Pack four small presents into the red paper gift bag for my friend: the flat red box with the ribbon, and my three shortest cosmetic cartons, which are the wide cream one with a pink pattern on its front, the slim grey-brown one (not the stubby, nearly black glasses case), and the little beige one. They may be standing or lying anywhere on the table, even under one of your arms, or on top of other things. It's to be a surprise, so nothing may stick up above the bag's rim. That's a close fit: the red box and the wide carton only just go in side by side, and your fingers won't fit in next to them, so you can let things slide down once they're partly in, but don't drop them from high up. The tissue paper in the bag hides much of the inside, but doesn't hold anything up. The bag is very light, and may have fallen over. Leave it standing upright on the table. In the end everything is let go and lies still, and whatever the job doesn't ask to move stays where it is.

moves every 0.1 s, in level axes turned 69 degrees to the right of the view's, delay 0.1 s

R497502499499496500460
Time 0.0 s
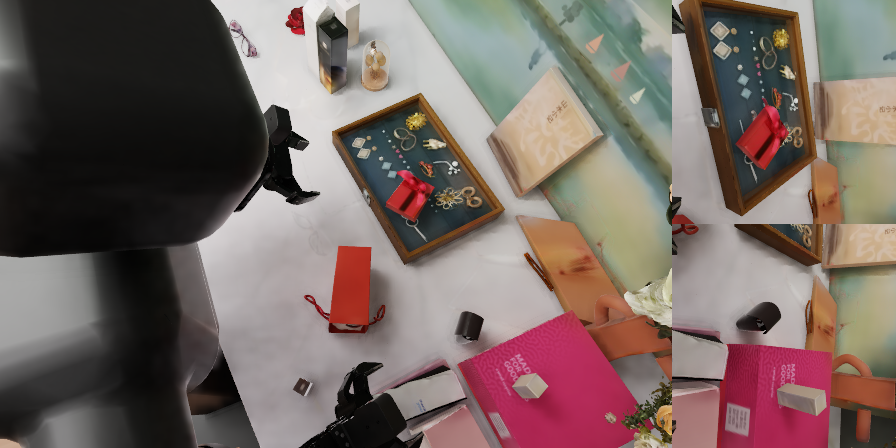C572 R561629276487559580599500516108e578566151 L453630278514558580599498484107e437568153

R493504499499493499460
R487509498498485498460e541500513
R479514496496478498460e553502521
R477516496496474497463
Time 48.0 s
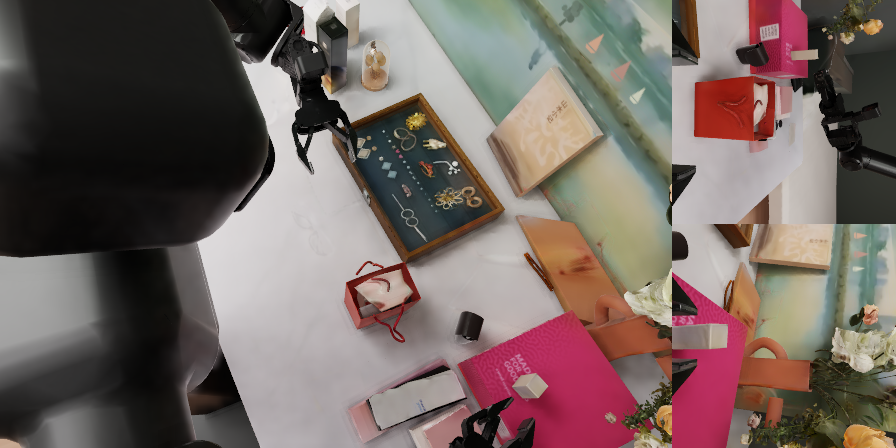C572 R582624313463526589592500538033e633547226 L462617282594534497497499400074e382539237

hold
hold
hold
R498502504500499500518
R497504508500498500518
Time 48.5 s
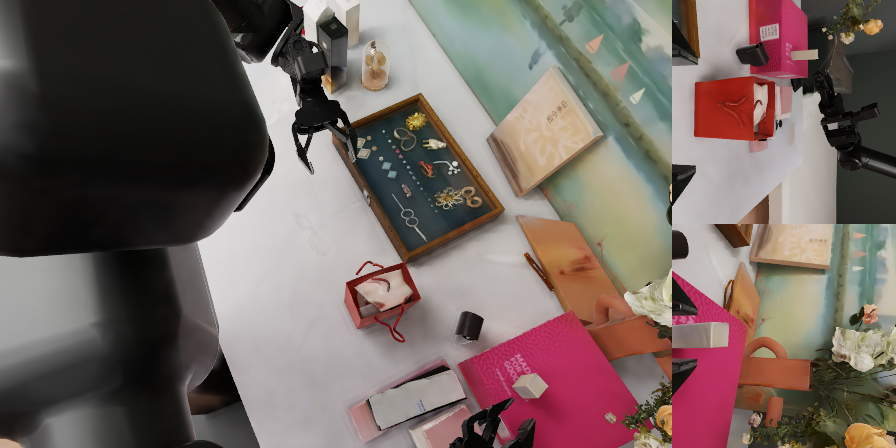C572 R582625314462526589592500539039e632548227 L462617282594534497497499400074e382539237

R493509516500498500512
R491512523500498499500
R489512523
R492510521
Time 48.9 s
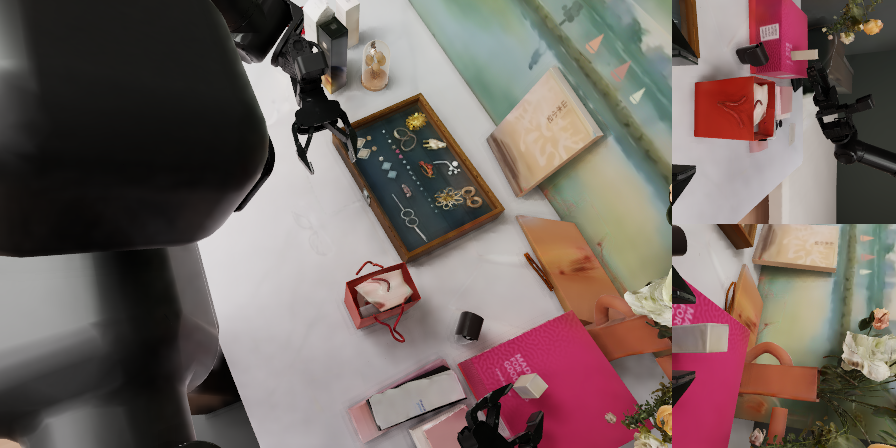C572 R579629321460527588591500541051e629552231 L462617282594534497497499400074e382539237

R494508514
R496505510
R498503506
R498501504
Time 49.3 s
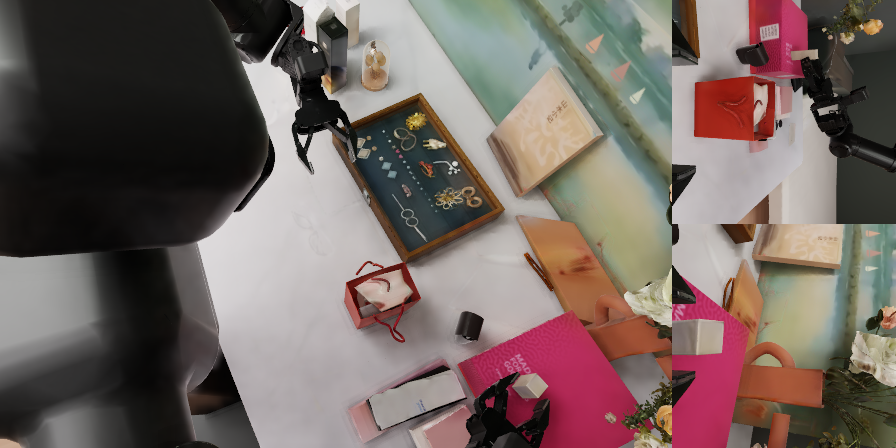C572 R576632325460526588591500542051e626555234 L462617282594534497497499400074e382539237

R500500502
hold
hold
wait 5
R500500501500500500462
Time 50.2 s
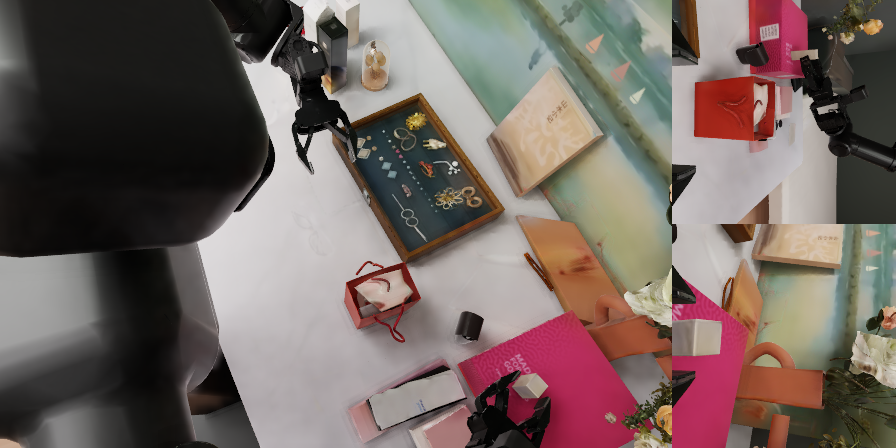C572 R576632326460526588591500542051e626556234 L462617282594534497497499400074e382539237

R500500501500500500462
R500500500500500500473
R499500500500500501491
R499500500500500501494
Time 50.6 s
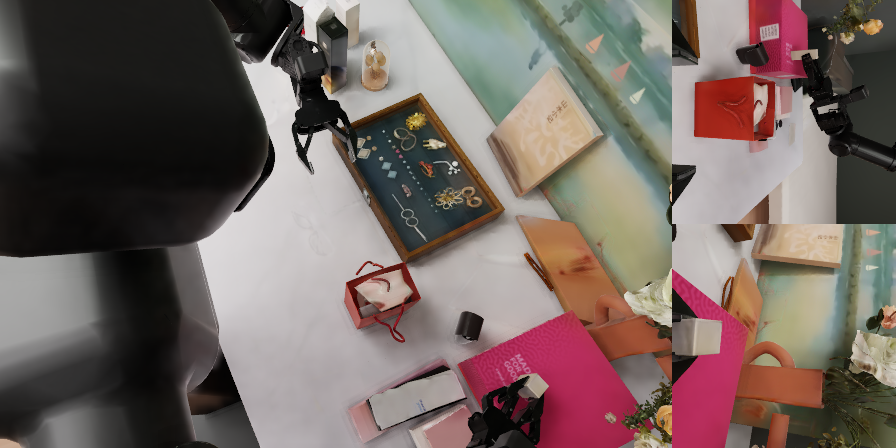C572 R577632326460526588591500542019e626556234 L462617282594534497497499400074e382539237

R500500500500500500494
R500501499500500500494
R500500499500500500504
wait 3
R500493500
R500485500
R492470496496502499500
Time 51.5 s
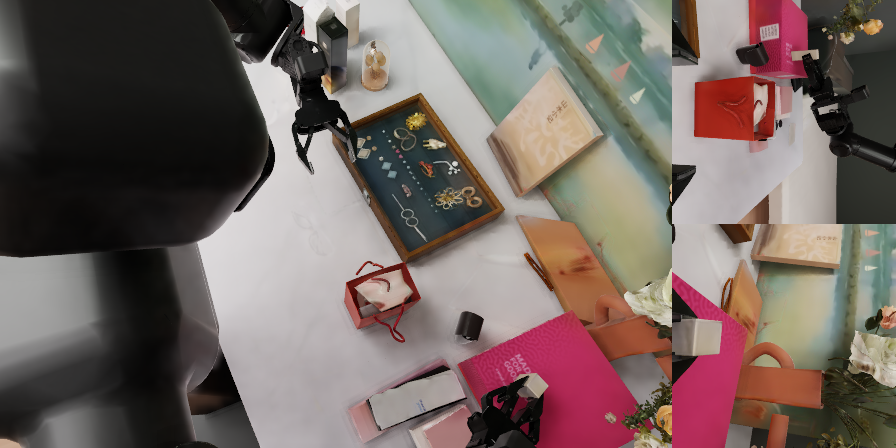C572 R576630326460527588591500541019e628552233 L462617282594534497497499400074e382539237

R484459491491503498500
R466468482483504498500
R455486475476507496500
R444491471474506496500
